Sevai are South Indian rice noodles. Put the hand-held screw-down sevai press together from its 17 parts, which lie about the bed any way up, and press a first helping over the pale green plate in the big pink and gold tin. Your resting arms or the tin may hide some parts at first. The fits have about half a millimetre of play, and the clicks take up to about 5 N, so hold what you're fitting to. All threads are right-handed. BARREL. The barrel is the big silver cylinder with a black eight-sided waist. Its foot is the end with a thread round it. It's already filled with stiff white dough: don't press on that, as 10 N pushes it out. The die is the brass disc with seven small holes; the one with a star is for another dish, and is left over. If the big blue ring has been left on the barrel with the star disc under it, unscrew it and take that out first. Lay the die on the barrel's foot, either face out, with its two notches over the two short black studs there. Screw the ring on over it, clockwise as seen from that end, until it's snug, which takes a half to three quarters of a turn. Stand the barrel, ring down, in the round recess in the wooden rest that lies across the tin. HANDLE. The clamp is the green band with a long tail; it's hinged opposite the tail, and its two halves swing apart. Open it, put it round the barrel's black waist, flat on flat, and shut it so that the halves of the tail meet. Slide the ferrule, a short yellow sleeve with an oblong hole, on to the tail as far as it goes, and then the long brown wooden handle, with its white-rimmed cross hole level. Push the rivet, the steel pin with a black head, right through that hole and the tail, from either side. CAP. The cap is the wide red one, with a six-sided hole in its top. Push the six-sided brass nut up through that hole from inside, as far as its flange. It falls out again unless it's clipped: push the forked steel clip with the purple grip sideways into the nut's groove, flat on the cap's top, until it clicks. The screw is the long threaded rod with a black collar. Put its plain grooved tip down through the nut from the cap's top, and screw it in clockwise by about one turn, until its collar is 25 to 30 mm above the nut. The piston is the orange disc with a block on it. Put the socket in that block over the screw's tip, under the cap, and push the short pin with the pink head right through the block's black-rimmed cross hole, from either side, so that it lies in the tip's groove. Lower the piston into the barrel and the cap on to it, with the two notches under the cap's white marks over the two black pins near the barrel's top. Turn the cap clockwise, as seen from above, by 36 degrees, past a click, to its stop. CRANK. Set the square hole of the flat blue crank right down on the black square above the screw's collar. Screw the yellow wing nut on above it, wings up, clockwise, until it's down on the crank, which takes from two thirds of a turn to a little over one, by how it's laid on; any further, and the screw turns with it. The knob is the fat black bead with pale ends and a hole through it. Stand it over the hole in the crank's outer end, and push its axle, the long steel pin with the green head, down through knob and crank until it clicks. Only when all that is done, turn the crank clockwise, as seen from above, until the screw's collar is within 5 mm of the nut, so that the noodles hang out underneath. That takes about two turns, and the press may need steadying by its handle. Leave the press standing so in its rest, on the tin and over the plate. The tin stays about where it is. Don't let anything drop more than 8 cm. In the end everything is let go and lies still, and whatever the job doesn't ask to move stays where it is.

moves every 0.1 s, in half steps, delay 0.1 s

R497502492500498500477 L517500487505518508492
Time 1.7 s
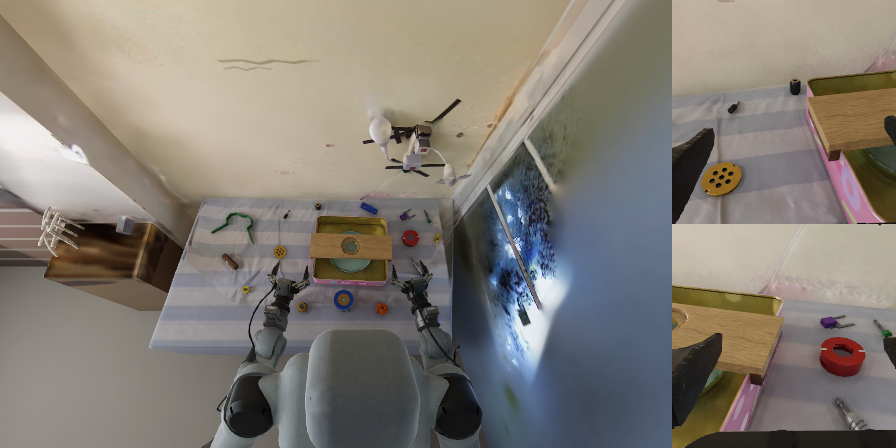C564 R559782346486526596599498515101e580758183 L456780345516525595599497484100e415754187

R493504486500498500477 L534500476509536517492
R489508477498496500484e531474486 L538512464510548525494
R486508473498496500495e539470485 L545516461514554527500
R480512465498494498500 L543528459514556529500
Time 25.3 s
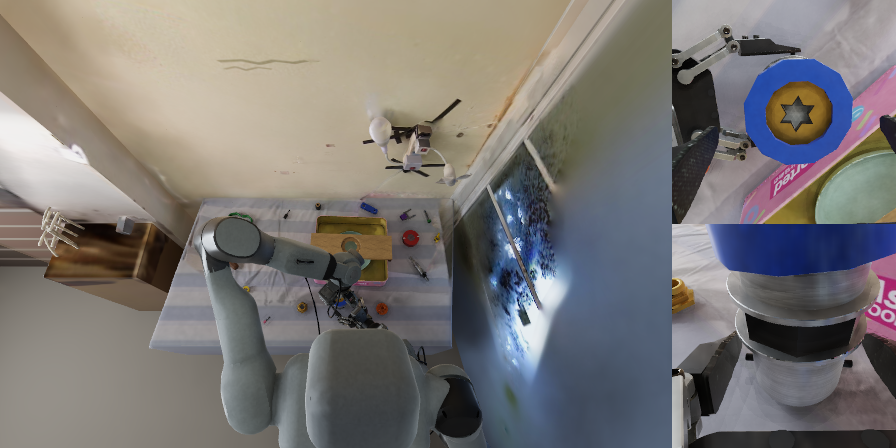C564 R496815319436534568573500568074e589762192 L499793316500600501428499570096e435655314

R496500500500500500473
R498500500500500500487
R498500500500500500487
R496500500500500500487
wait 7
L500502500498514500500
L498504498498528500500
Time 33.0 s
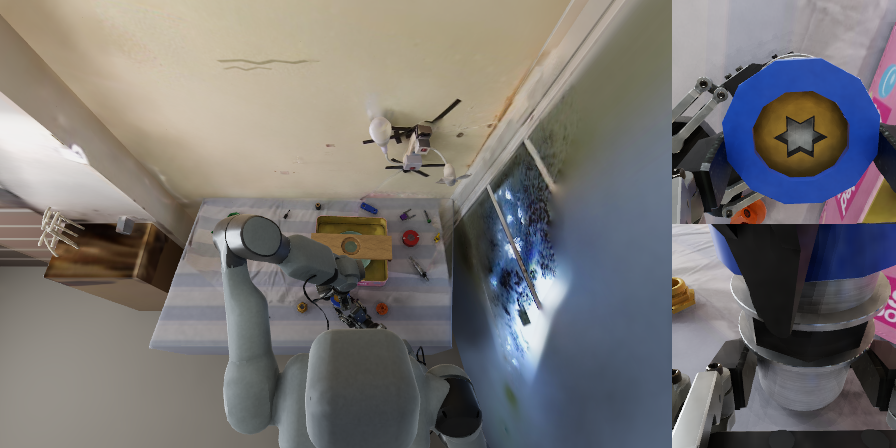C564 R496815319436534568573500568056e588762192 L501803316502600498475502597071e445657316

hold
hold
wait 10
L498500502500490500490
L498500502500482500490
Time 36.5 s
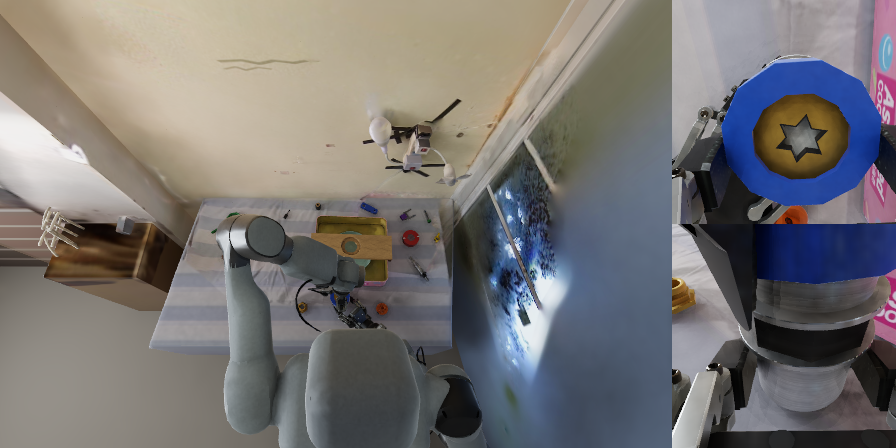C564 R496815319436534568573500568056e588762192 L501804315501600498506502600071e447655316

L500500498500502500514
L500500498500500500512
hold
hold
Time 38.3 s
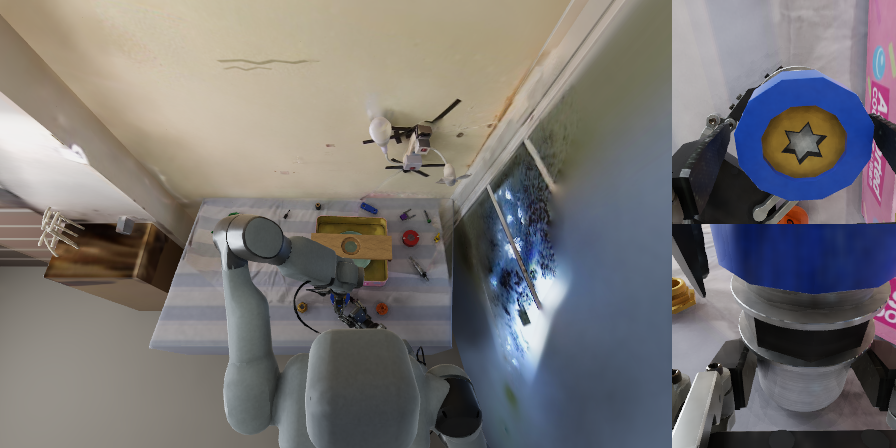C564 R496815319436534568573500568056e588762192 L498801315499600500507500600084e447653314

L500498502500502500473
L500500502500502500481
L500500500500502500488
L500500500500502500488
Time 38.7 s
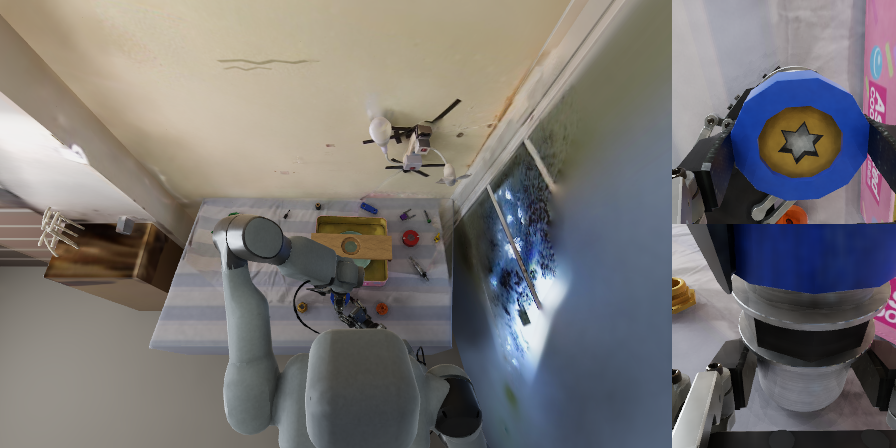C564 R496815319436534568573500568056e588762192 L498801315499600500508500600071e447653314

L500500500500502500487
hold
hold
hold
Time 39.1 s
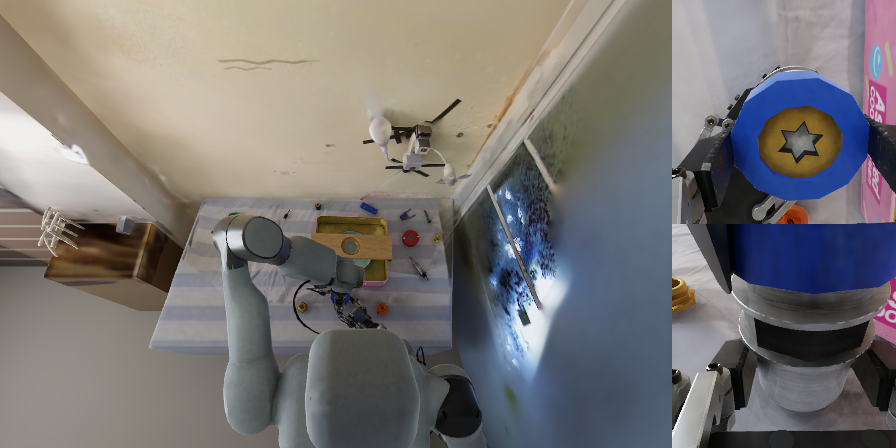C564 R496815319436534568573500568056e588762192 L499801315499600500508500600071e446653314

L500496500
L500492500500484500490
L500490500500466500490
L502490500500462500490
L502494500500462500490e500494498
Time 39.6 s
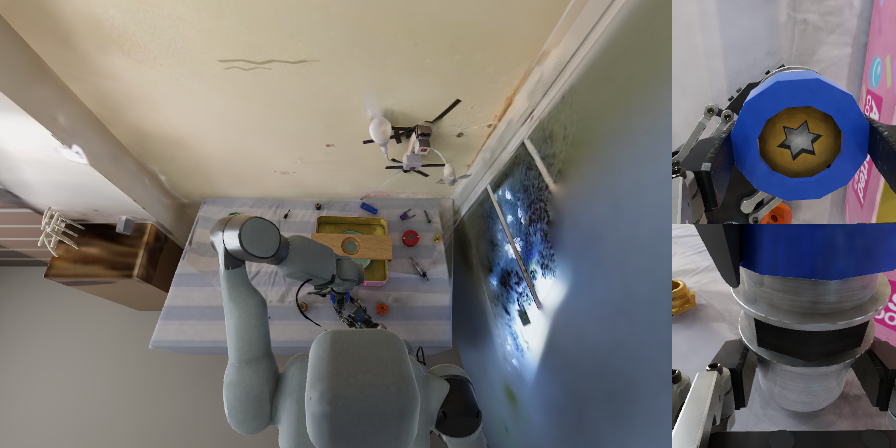C564 R496814319435534568573500569056e588762192 L498800315499600500489500599071e445652314

R500504498 L502498500500462500490e502494498
R500506498 L502500500500462500490
R500504500 L502498500500462498490
L502500500500462498490
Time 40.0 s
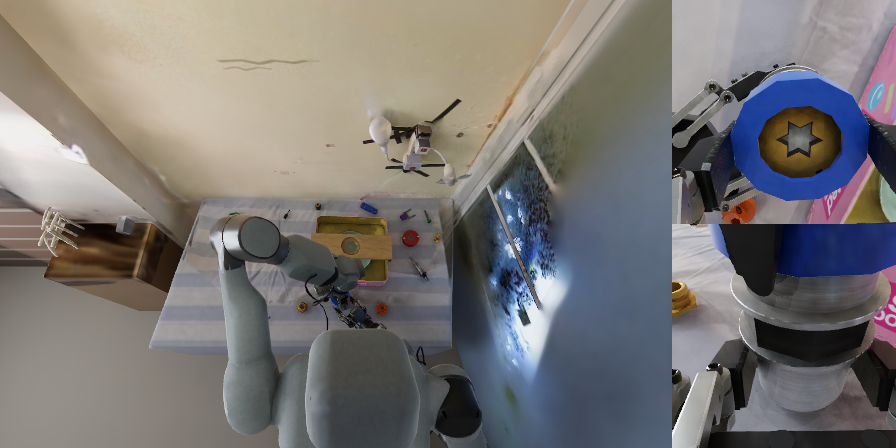C564 R495814319435534568573500569056e588762192 L498800315499600499464500593071e445652314

L502500500500462500490
L502498500500462500490e476518506
L502498502500462500490e465526510
L504500498500462498490
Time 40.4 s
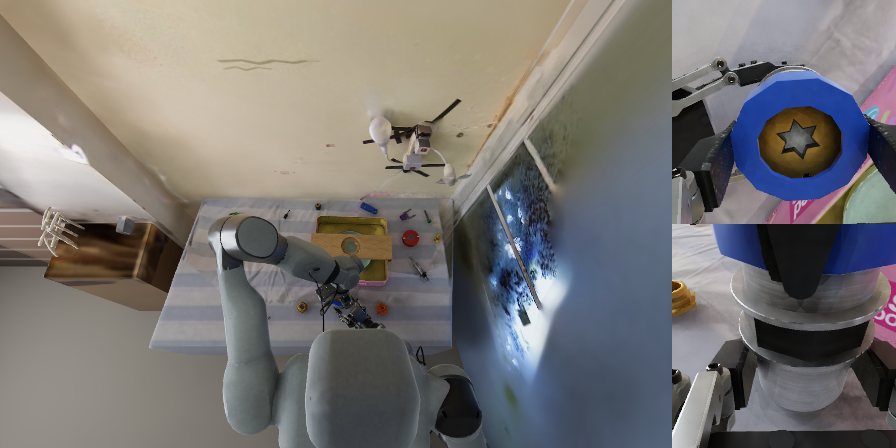C564 R495814319436534568573500569056e588762192 L498799316499600500439500579071e443653314

L504500498500462500490
L502500500500462500490e467528508
L502500500500480500490e465528508
L504500498
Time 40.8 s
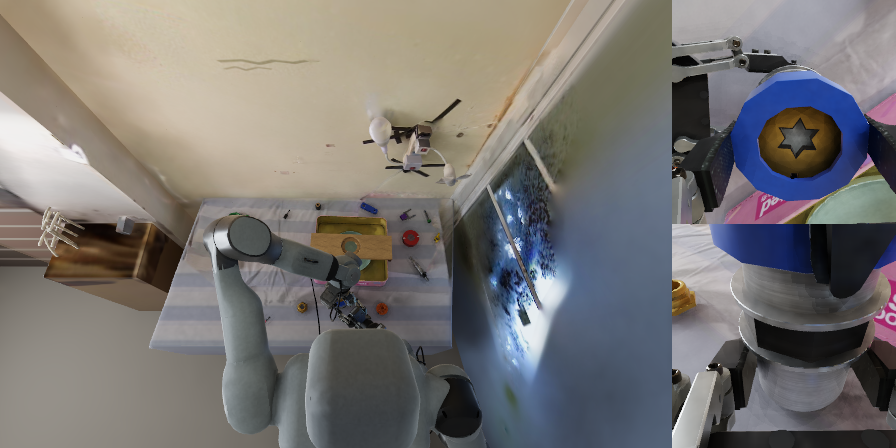C564 R495815319436534568573500568056e588762192 L498800315499600500420500560071e439657315

hold
hold
L500500500
hold
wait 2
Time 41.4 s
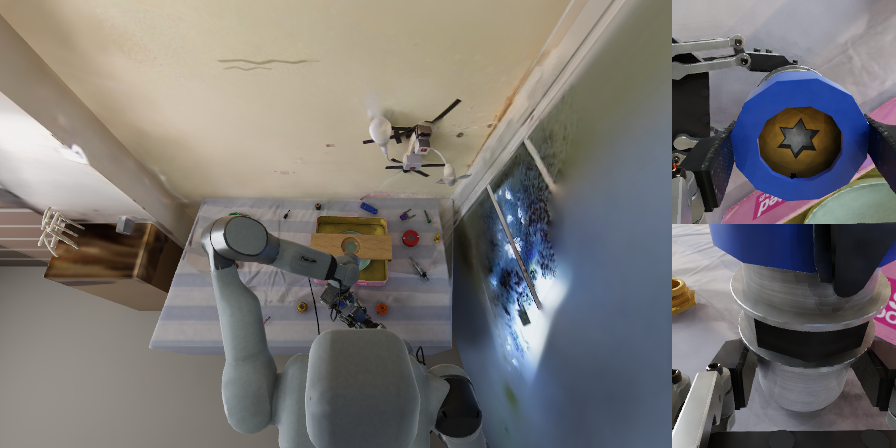C564 R496815319436534568573500568056e588762192 L498800315499600499420500560071e437659316

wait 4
L500500500500484500490
L500500500500466500490
L498498500500460500490e470528506
L498498500500462502490e462536506
L502500498500462500490
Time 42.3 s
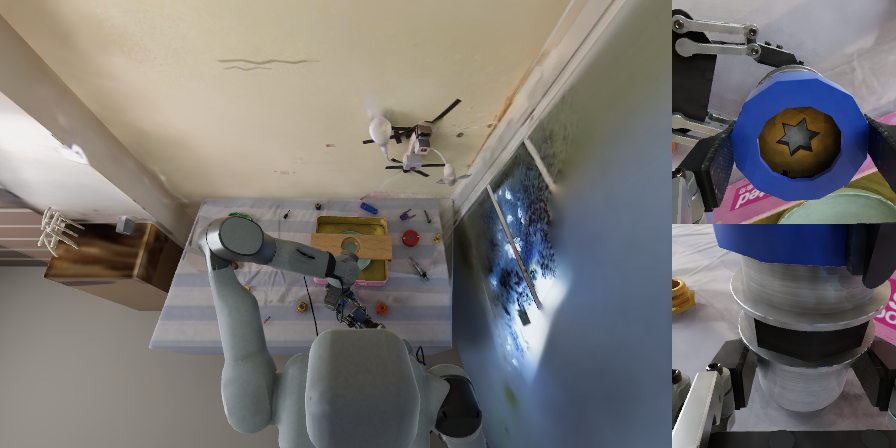C564 R495815319436534568573500568056e588762192 L498799315499600499407499537071e434661316

L502498500500462500490
L500494498500460500490
L500492500500460500490e470524500
L500492498500462500490e466528500
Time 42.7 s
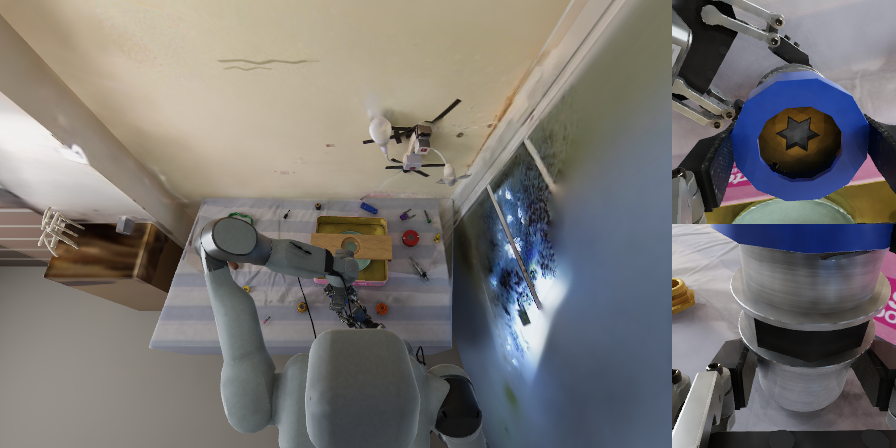C564 R496815319436534568573500568056e588762192 L498798316499600500401499512071e430664316

L500496498498462500490
L500496498498462500490
L500494498500460500490
L500492498500460500490
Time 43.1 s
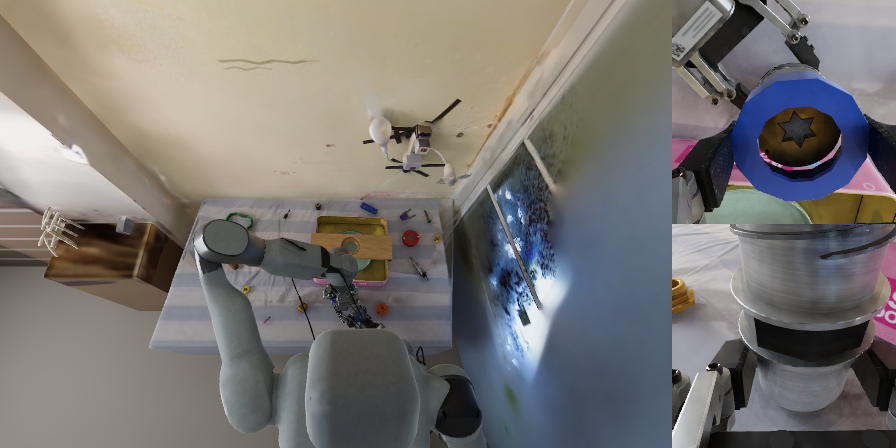C564 R496815319436534568573500568056e588762192 L498797316500600499401499483071e425668316

L500492494500462500490
L498494496500462500490e478518497
L500494496498462500490e478520497
L500494494498462500490
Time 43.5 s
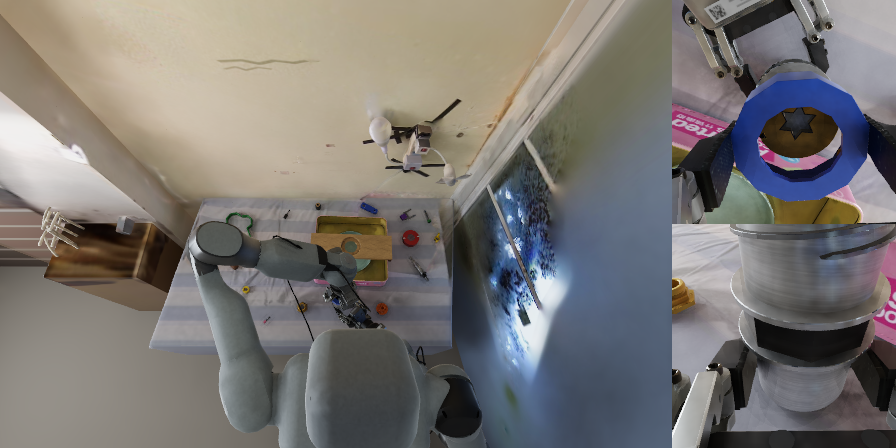C564 R496815319436534568573500568056e588762192 L498795316500600500412500452071e422670316

L500492496500462500490
L500492496500462500490
L502492496498462498490
L502492496498462498490e498490496
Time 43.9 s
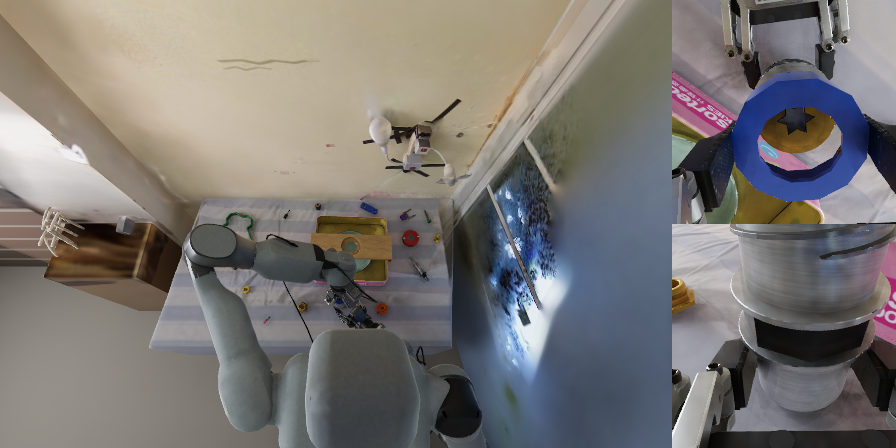C564 R496815319436534568573500568056e588762192 L498793316500600500429500429071e420671315

L500494496500460500490e522450495
L494492502502462502490
L492492503502464504490
L490492505502462504490e557416484
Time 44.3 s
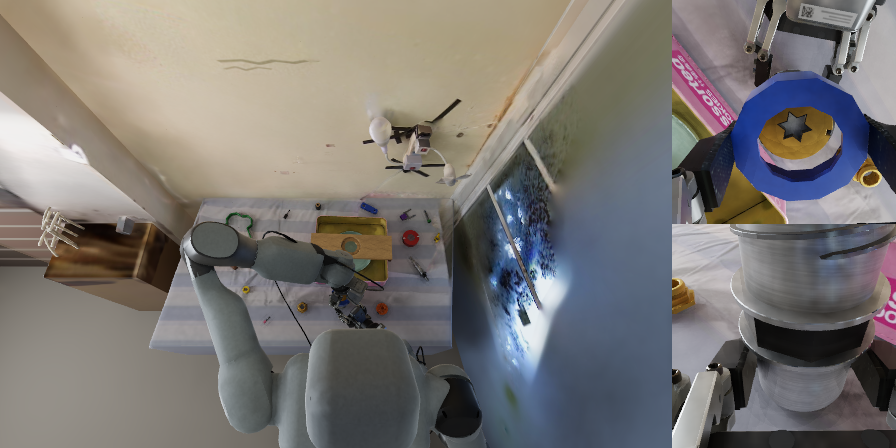C564 R496815319436534568573500568056e588762192 L500791314502600498453499412071e424663313

L490492507502462504490
L488492507502462504490
L492492503502462502490e537452484
L492492501502464502490e533456484
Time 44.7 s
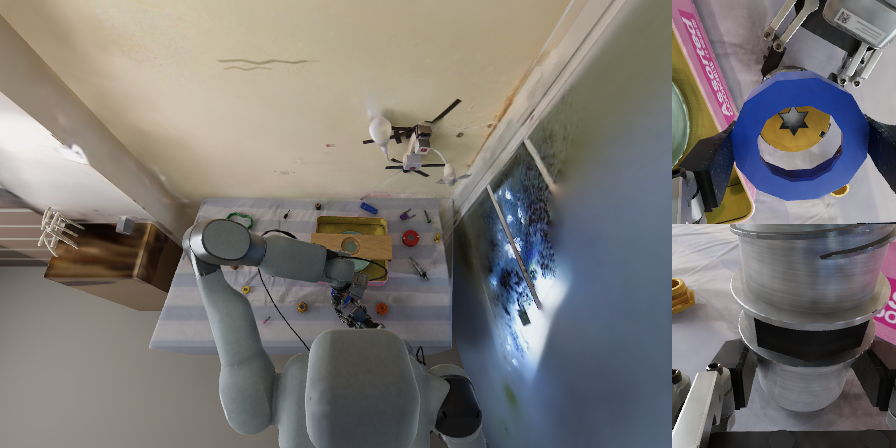C564 R496815319436534568573500568056e588762192 L500790315502600499481499402071e431652311

L492492503502464502490
L494496502500478502490
L496496500e512488495
L498494500e514488497
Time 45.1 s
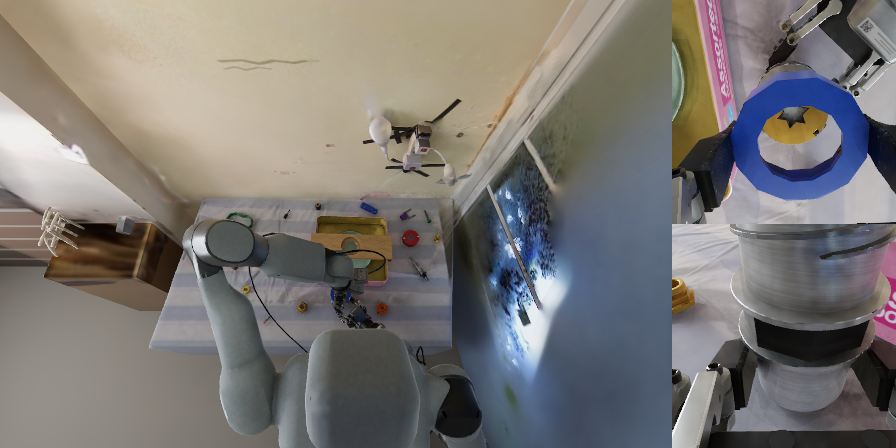C564 R496815319436534568573500568056e588762192 L499788315501600499497499400071e434647309

L496492502
L500500500
L500500500
hold
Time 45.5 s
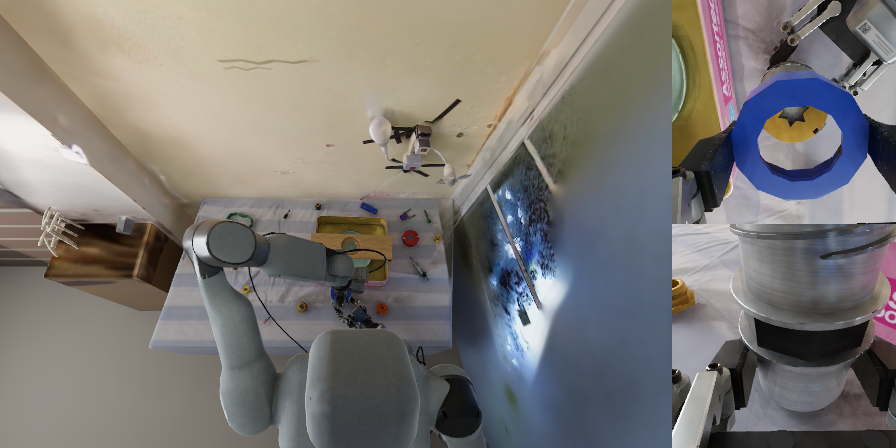C564 R496815319436534568573500568056e588762192 L499788315501600499497499400071e434645308

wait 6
L484508505
L467516512500502500490
L438520522500506498490e497474482
L418520527500510500490e496468476
L383504542502526504490
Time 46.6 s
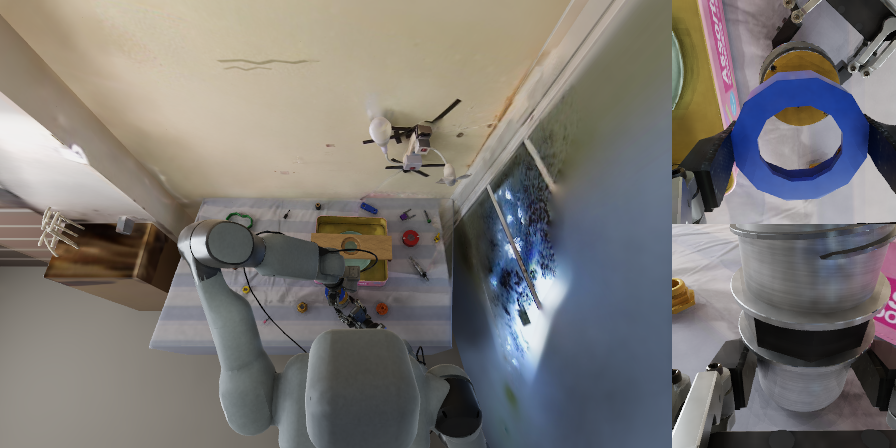C564 R496815319436534568573500568056e588762192 L489791319502600500492500400071e432643305

L375492544500538500490
L369502550500544500490
L370518550500548500490
L391560539500534502490
